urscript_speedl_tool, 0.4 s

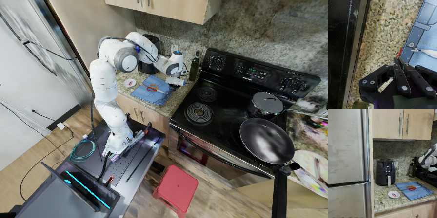R 89 801 831, 0 100 0, -96 0 27, 7. Camera 881, -1 80 61, 100 1 0

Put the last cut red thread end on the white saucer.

speedl(in_tool([-0.002, 0.033, -0.001, 0.00, 0.00, 0.00]), a=5)
rq_move(255)
